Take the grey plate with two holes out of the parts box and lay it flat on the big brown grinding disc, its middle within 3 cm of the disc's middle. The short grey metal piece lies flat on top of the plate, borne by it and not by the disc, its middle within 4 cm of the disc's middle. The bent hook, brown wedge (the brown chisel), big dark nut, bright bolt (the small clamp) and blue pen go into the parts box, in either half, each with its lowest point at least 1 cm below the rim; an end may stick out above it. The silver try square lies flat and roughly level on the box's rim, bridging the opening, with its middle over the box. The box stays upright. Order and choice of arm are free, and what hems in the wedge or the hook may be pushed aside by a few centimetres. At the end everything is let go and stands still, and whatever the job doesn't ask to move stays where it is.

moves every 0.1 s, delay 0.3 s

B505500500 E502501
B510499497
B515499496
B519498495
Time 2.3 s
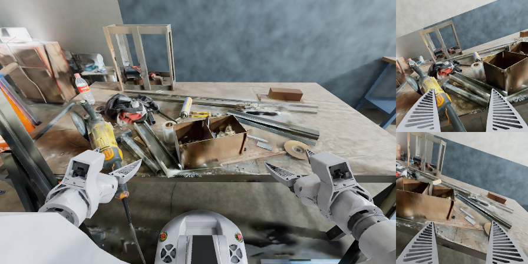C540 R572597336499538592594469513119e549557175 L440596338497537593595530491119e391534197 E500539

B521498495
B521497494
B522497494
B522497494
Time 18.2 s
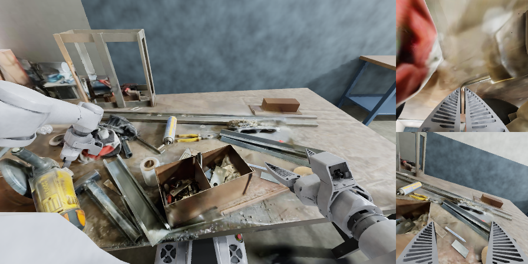C539 R572595339500538592594469513119e550556178 L348651366441579480533501406007e423532321 E500539

L512486501500499500493
L521472505500499500493
L527460509
L535452511500501499493
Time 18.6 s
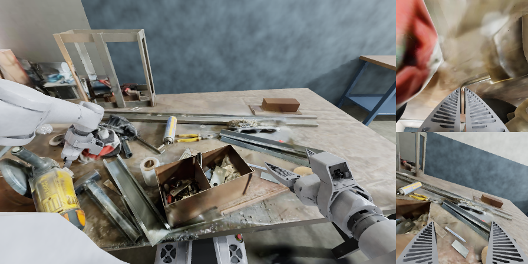C539 R572595339500538592594469513119e550556178 L350650367442579480533501406007e422530321 E500539

L539449511500502498493
L544450506501506496493e497442496
L547452502500508495493e497439491
L555458496500511492493
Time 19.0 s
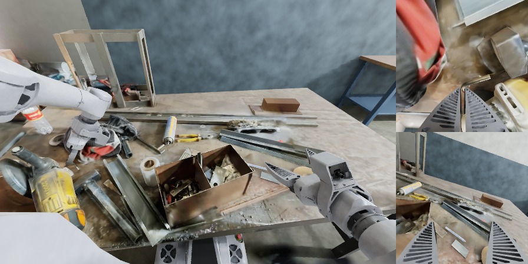C539 R572595339500538592594469513119e550556178 L362636369442579479532499405007e420517321 E500539

L558468487499513491493
L557479477499514490493
L558483476499515490493e493461480
L558485477498515491493e500464483
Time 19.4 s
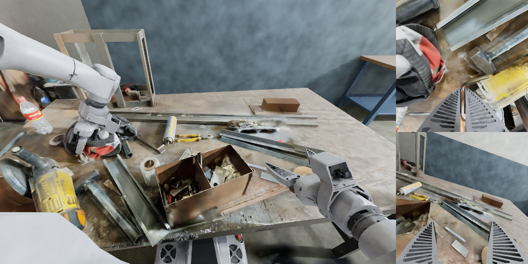C539 R572595339500538592594469513119e550556178 L382620368447583486519495402007e417496318 E500539

L562482481498515491493
L563484482498515490493
L563486480498515490493
L562486481498515490493e507475489
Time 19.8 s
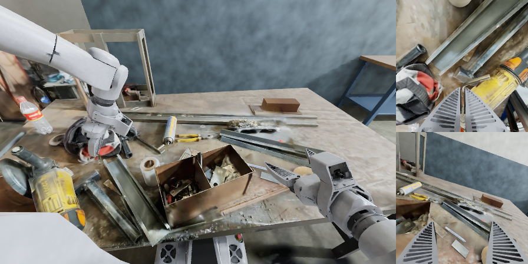C539 R572595339500538592594469513119e550556178 L405614359456589494497492400007e414483310 E500539

L562486481497516490493e511476491
L562485486498516491493
L563487484497516491493
L562491481497515491493
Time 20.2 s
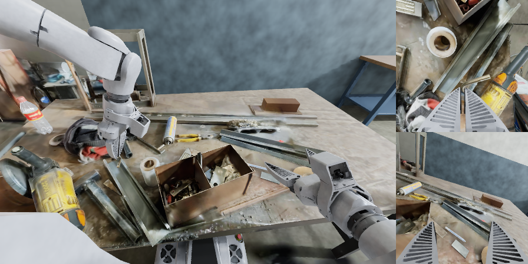C539 R572595339500538592594469513119e550556178 L430609352468595499475491404007e414475306 E500539

L562493481497515491493
L562500481496515491493e514496506
L563505480496516491493e516500510
L555517483497514492493
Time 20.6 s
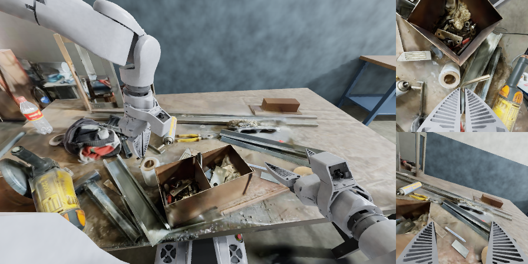C539 R572595339500538592594469513119e550556178 L456603348481598503453494412007e417470305 E500539

L546528484497512493493
L532545485496509495493
L522557490497508496493
L510564492498505497493
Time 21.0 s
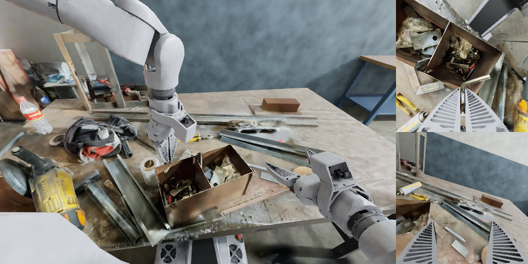C539 R572595339500538592594469513119e550556178 L479606343494600503436499423007e423472309 E500539

L505566492498503499493e508548523
L501557493e507544519
L499549493
L497534496
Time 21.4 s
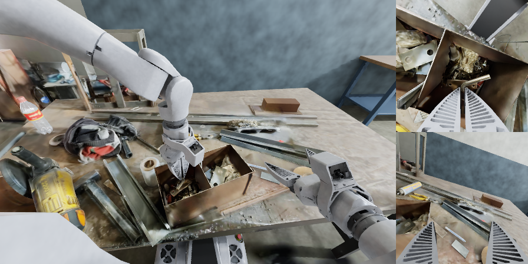C539 R572595339500538592594469513119e550556178 L488627341500600502429501430007e428484318 E500539

L497524497
L498513498
L498506498
L498502499
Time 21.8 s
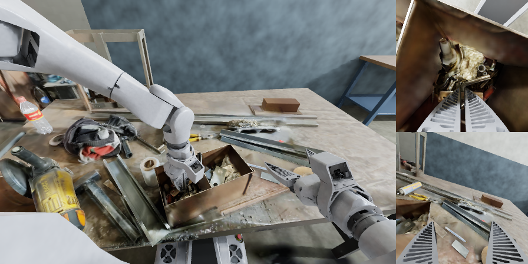C539 R572595339500538592594469513119e550556178 L488644340500600501428500430007e431497324 E500539

L497501500
L497501501
L498500501
hold
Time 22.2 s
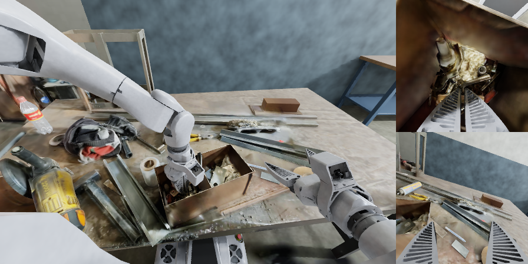C539 R572595339500538592594469513119e550556178 L488646339500600500428500430007e431499324 E500539

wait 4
L499500499500499500514
L499499499500499500514
L500490499500500500513
L501481498
L501464498
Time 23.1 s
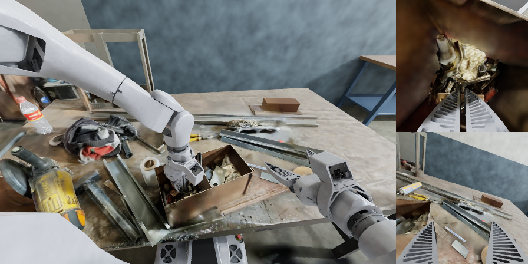C539 R572595339500538592594469513119e550556178 L487646340499600501429500430012e431498324 E500539

L499452498
L495442500
L490437499e470466473
L480441497500500498500e461471466
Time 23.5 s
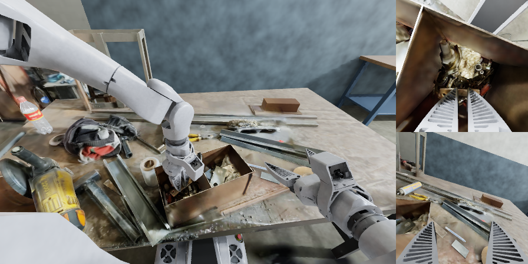C539 R572595339500538592594469513119e550556178 L487637339499600501428500430019e428493321 E500539

L469449497
L456461500499499496500
L448469502499498495500
L444482505498497493500
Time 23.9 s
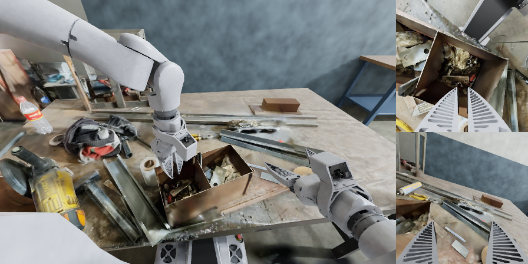C539 R572595339500538592594469513119e550556178 L480615338499600500429499430019e416481311 E500539

L443490509498497492500
L442502512498497492500
L444511513498497493500e476522470
L445521512498497493500e487517484
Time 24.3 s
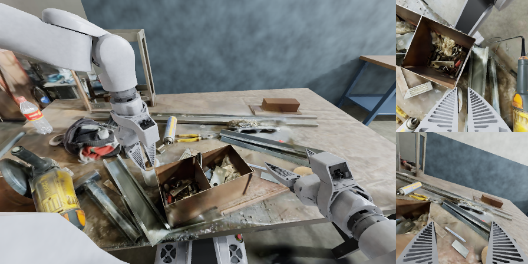C539 R572595339500538592594469513119e550556178 L458606339504600496431500428019e397481293 E500539

L447524517499497493500
L448529516498497494500
L448535511497498494500
L450538509497498494500
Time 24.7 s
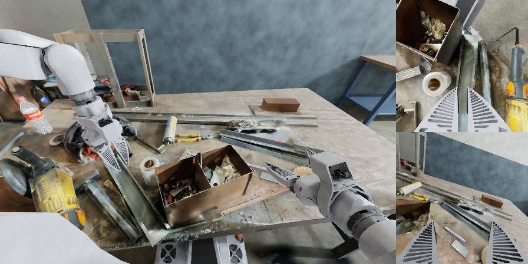C539 R572595339500538592594469513119e550556178 L435612343514599493434504425019e388490283 E500539

L452540507496498495500
L459537505497499496500e519522539
L465535503497500498500
L480526500
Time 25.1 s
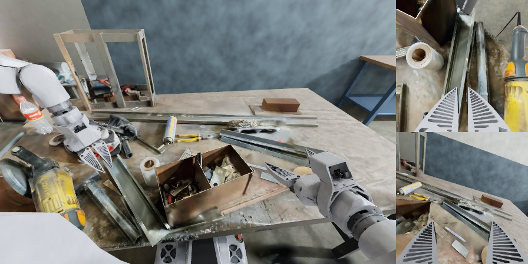C539 R572595339500538592594469513119e550556178 L414625350522597492438507422019e389496289 E500539

L493521498
L501511499
L502504499
L504500500
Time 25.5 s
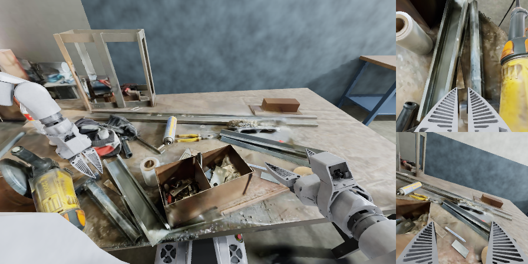C539 R572595339500538592594469513119e550556178 L401637352523597490438506421019e395504301 E500539

L504499501
L504499501
L504499501
L504499501
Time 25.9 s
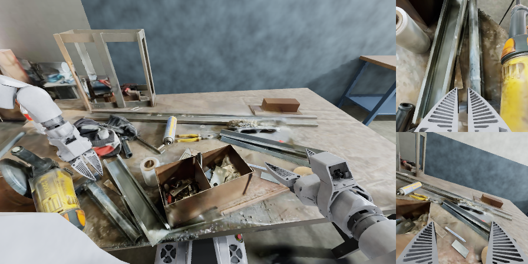C539 R572595339500538592594469513119e550556178 L401639352523597489438506422019e396506303 E500539

L504499501
L504499501
L503499500
L502499500
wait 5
L505505501
L508510502
L508517501
L507521499
